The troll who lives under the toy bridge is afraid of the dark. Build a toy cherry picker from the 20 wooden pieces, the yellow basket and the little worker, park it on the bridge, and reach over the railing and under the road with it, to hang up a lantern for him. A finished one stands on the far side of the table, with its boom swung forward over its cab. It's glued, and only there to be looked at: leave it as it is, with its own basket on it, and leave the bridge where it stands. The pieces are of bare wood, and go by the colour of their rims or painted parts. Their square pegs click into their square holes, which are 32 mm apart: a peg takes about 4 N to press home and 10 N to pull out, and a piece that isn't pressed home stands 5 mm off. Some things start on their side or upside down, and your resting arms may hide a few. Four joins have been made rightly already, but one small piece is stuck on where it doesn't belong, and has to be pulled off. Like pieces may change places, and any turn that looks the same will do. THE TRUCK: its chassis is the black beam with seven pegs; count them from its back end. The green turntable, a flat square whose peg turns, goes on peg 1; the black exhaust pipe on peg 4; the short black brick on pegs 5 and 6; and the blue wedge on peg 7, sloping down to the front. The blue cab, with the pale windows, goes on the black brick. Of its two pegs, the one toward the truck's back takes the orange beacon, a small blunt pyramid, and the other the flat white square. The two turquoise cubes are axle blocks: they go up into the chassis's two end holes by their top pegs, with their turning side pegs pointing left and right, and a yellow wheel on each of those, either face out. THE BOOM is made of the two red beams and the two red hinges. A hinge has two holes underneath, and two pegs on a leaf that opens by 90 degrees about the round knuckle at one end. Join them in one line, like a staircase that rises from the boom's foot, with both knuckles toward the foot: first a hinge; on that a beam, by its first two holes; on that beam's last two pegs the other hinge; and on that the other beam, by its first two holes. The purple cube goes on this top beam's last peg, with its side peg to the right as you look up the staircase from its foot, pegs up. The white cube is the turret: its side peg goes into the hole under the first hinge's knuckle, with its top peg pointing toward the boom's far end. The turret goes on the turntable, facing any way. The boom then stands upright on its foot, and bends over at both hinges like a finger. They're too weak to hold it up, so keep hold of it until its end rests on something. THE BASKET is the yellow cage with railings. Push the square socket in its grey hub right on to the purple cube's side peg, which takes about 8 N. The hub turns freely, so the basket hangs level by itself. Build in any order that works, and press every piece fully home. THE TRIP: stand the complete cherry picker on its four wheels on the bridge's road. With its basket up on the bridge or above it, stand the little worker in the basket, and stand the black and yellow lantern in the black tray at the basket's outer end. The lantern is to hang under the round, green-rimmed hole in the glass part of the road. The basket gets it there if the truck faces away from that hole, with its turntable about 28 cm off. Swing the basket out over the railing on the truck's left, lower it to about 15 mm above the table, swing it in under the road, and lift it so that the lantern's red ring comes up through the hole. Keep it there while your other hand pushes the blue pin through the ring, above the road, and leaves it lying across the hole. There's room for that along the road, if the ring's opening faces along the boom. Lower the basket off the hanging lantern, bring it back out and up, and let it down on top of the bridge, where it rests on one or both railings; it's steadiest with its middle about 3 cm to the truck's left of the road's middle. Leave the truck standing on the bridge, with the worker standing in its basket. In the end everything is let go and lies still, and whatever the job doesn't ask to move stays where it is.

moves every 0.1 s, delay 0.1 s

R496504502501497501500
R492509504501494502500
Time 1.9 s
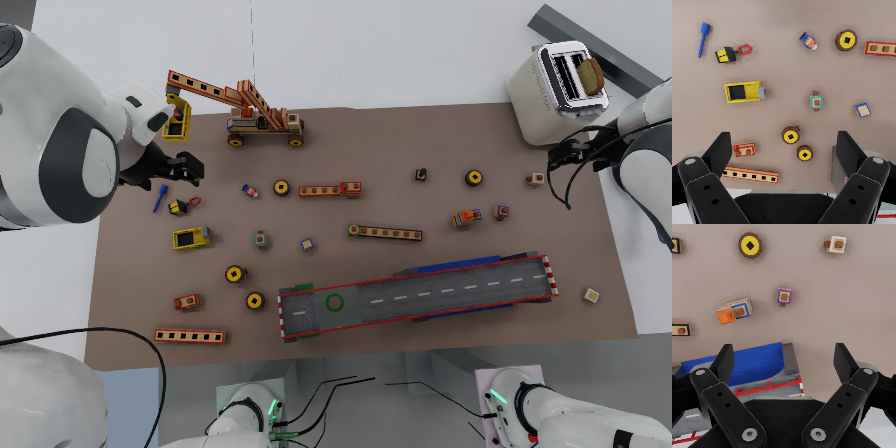C577 R624650315507600505600493495087e637599194 L424641301497600502600503509087e436600184

R483520509503488503470
R475529514505482505470
R479526511504485505470
R477529511504484506486
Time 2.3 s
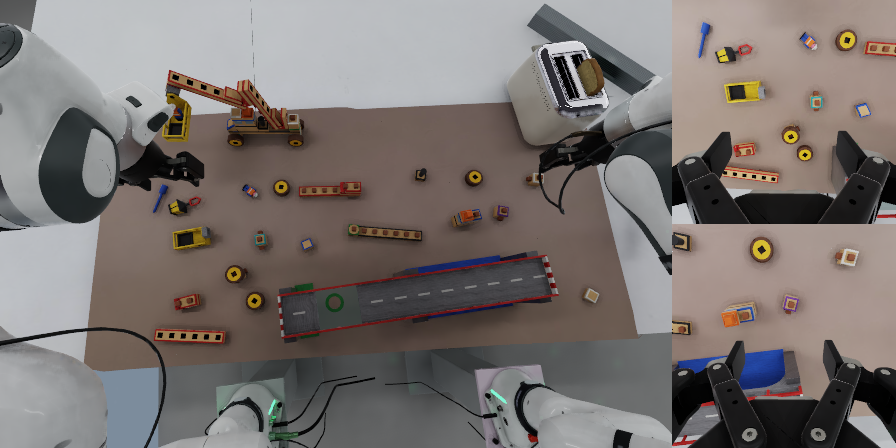C577 R621653317505600507600495504071e637599195 L424641301497600502600503509087e436600184

R475529512505482507500
R477525511505484506500
R475528512506482506500
R472530513506480507500
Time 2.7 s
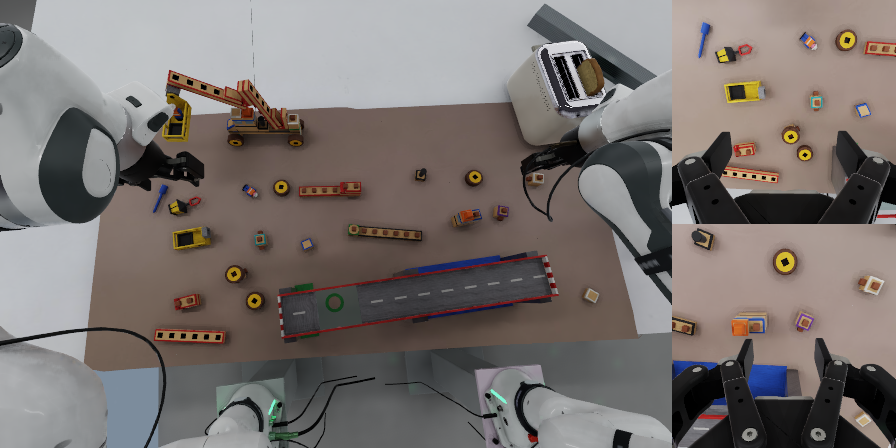C577 R614663321499599511598499522057e636599195 L424641301497600502600503509087e436600184

R475526511505483506500
R475529512505482506500
R472530513506481507500
R476526512505483506500
